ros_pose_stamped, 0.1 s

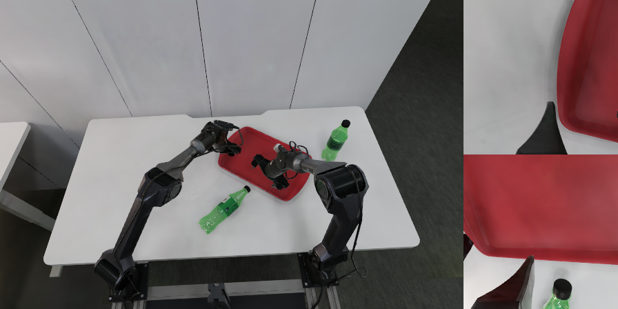R 339 -181 78, 27 23 -93, -65 -67 -36, 99. L 472 -24 76, 30 -11 -95, -36 -93 0, 66. Camera -145 -34 987, 55 -2 -84, -7 -100 -2
right_pose: {position: {x: 0.3392, y: -0.1809, z: 0.0784}, orientation: {x: -0.911, y: 0.370, z: -0.085, w: 0.162}}
right_gripper: {position: 0.0985}
left_pose: {position: {x: 0.4717, y: -0.0238, z: 0.0760}, orientation: {x: 0.970, y: -0.183, z: 0.158, w: 0.028}}
left_gripper: {position: 0.0660}

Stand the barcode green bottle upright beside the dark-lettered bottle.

right_pose: {position: {x: 0.3186, y: -0.1426, z: 0.0798}, orientation: {x: -0.909, y: 0.387, z: -0.008, w: 0.153}}
right_gripper: {position: 0.0987}
left_pose: {position: {x: 0.4769, y: -0.0193, z: 0.0829}, orientation: {x: 0.970, y: -0.179, z: 0.164, w: 0.027}}
left_gripper: {position: 0.0655}
